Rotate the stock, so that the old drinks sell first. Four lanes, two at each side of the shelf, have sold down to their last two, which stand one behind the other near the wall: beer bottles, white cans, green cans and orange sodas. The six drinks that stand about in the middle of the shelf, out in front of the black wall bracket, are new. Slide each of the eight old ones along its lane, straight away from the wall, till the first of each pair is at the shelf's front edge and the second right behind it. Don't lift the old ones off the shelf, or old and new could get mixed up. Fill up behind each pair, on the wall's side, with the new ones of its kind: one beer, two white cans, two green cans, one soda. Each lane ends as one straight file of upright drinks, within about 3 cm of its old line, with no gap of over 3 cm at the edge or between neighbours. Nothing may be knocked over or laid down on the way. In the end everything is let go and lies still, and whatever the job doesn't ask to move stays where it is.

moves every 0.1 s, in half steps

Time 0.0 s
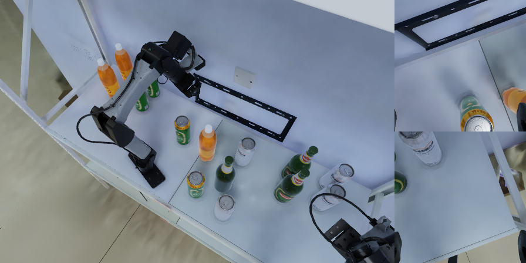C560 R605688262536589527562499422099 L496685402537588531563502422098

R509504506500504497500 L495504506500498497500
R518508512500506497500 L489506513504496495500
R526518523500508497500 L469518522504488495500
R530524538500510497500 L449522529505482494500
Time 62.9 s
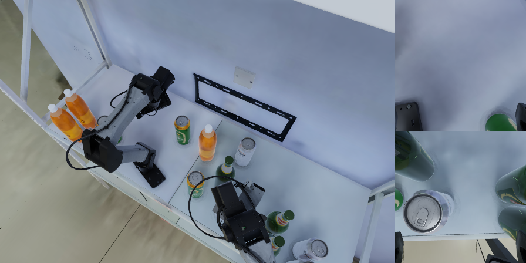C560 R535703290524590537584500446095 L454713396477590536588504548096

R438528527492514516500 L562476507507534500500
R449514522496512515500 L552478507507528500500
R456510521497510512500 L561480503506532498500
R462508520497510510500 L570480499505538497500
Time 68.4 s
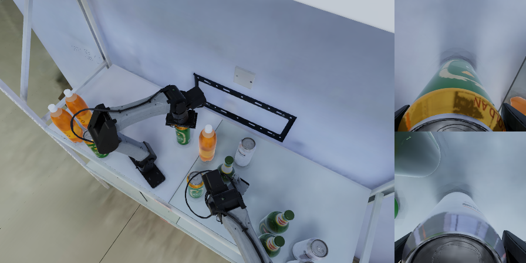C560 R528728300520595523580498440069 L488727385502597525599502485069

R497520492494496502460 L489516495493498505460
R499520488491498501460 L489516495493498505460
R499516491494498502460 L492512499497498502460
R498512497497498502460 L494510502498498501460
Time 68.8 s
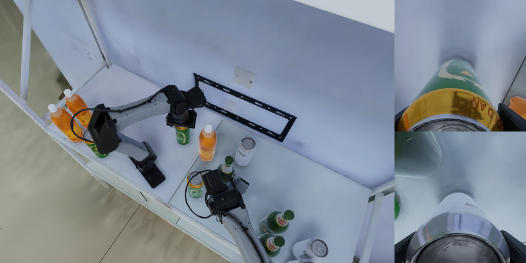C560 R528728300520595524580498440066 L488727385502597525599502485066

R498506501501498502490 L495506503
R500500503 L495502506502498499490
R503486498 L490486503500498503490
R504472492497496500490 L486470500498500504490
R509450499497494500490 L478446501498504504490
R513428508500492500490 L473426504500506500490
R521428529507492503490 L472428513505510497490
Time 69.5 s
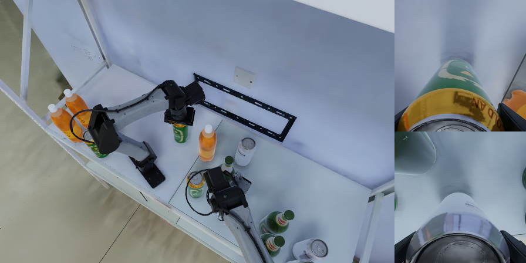C560 R530722299521596521581495441066 L485721385501597523598503483066

R528438539512490503490 L466440514505512494490
R542460549512488503490 L449468512503516498490
R549474558514486502490 L438488510500518500490
R558480564514486502490 L438496510502520499490
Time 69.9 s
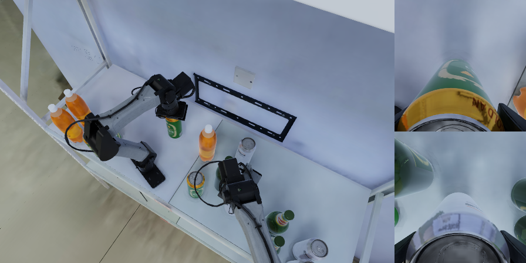C560 R537717303520595522581496441066 L479717388502597524598502480066

R562478569516486501490 L440502509500520500490
R555474566517486503490 L453500507500520500490
R559472566518486502490 L460496509503518498490
R564472565518488502490 L463496510504516495490
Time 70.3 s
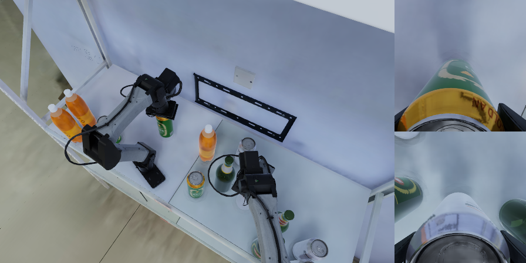C560 R549718309520596522582496442066 L469717389502597523597504475066

R561474562517488500490 L465496510504514495490
R565474559517490500490 L465496513504514495490
R568472557517488500490 L465496513505514497490
R566470554517490500490 L469498512505514497490
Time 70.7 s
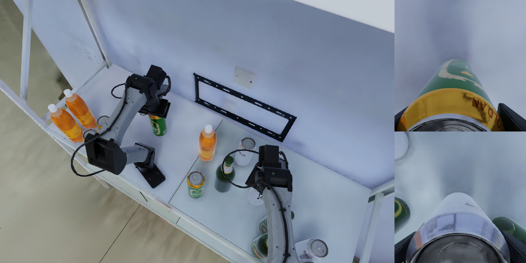C560 R562718313520596521582496442066 L461717391503597522596503473066

R574470545519490499490 L469496512507514495490
R576470537520490498490 L468496513507514495490
R571470530520490498490 L470494514507512495490
R573470519519490496490 L468492518508514494490
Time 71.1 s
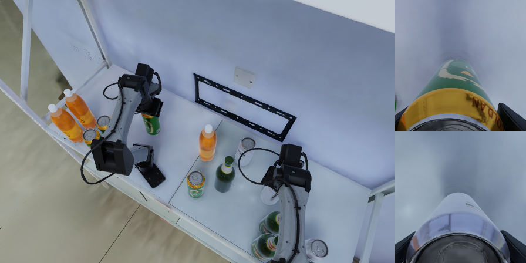C560 R575718313520596521581496442066 L454717393503597522596504472066

R573470509519488496490 L468490520508514494490
R566470507519488496490 L471490521508514494490
R567470494519490496490 L468486528512516496490
R563468485519490496490 L466480532515516497490
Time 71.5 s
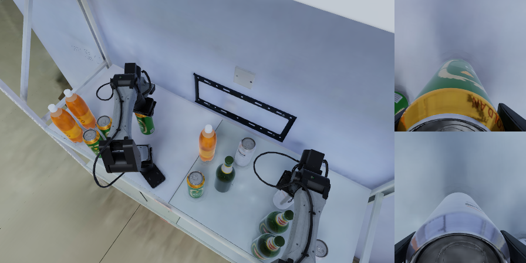C560 R587718309520596520581496441066 L447718394504598521595503470066

R555468480519490496490 L466474534517514496490
R554470469520488493490 L460472541518514497490
R550468464520488493490 L455472544519516499490
R547464469521488492490 L456476541519514499490
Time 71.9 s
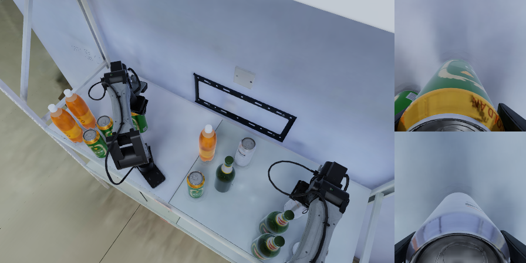C560 R596719300519596520580496441066 L439717396504598521595503468066

R548464468522488489490 L448478544520514500490
R549468465521488488490 L441478547521516502490
R544470469521488488490 L442476549521514502490
R545478470521490488490 L434484549522512504490
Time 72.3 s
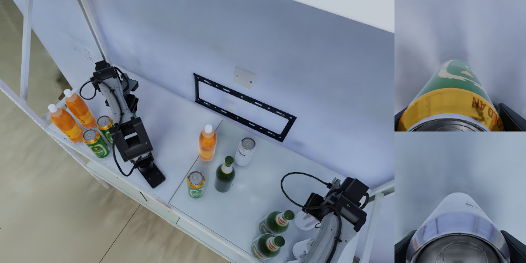C560 R604719289520596519580495440066 L429718399504597522594504466066

R545484473522490486490 L430492550521510502490
R544488476522492486490 L429496548521508502490
R539500482521494485490 L439516541516506501490
R533504491521496485490 L454528533514504500490
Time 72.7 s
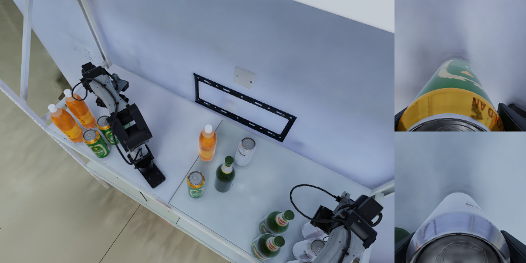C560 R609723280521596519579495438066 L418722402503597522594505466066

R527500503522494486490 L470528527512502496490
R519496513521496488490 L487530517510498493490
R517490520521496488490 L498526511509498491490
R512490523519496489490 L503518510510498493490
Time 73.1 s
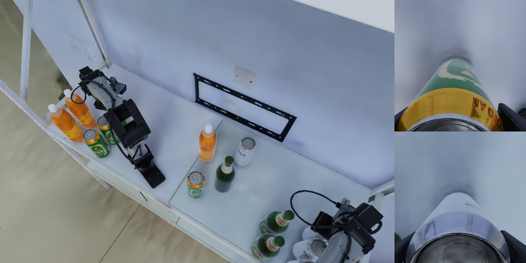C560 R610728277521596519578496437066 L415727402503598521594504466066

R509490523519496489490 L504514512510498493490
R507498520517496493490 L505518511510498493490
R503506518514496495490 L507524507507498493490
R503506518513496498490 L506526508507498493490
